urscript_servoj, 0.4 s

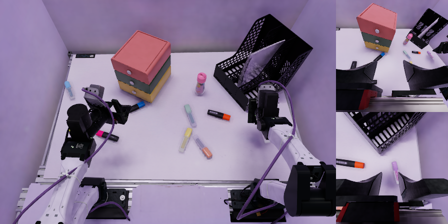R joints 0 70 40 -14 14 -1, 319 -343 108, 70 -24 -67, -15 -97 19, 50. L joints -3 42 32 -1 22 -12, 290 220 237, 89 -41 -19, -35 -89 28, 82. Camera -171 25 972, 50 2 -86, 1 -100 -1
servoj([0.0071, 1.2222, 0.6902, -0.2385, 0.2503, -0.0219]) # right
rq_move(101) # right
servoj([-0.0505, 0.7360, 0.5558, -0.0254, 0.3841, -0.2170]) # left
rq_move(0) # left

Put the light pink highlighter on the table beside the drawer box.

servoj([-0.3488, 1.3668, 0.7996, -0.4977, -0.2335, -0.4089]) # right
